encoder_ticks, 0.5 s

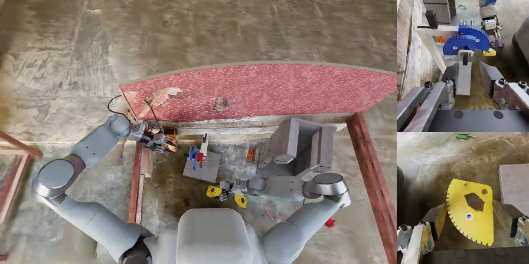R joints 9 36 -101 102 50 6 -14, 280 -62 175, 2 73 -69, 99 -13 -11, 66. L joints 118 41 -58 -88 -74 -18 61, 442 143 466, -13 -76 -64, -98 17 -1, 30. Camera 53 30 1549, 40 -1 -91, -1 -100 0
2149,2460,896,3209,2622,2121,1892,66,3396,2510,1388,1044,1205,1840,2746,30

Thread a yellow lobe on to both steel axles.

2082,2391,978,3125,2743,2351,1727,25,3396,2510,1388,1044,1205,1840,2746,31
